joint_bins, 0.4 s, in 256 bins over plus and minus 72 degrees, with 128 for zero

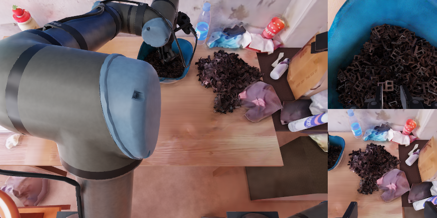R joints -72 -53 -111 -78 83 16, 373 -324 433, 51 1 -86, 1 -100 0, 88. L joints -101 -124 -84 -62 92 48, 643 11 68, 0 0 -100, -87 -50 0, 27. Camera 86 13 753, 43 0 -90, 0 -100 0

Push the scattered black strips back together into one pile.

128 128 128 128 128 128 255 130 141 129 115 128 122 104
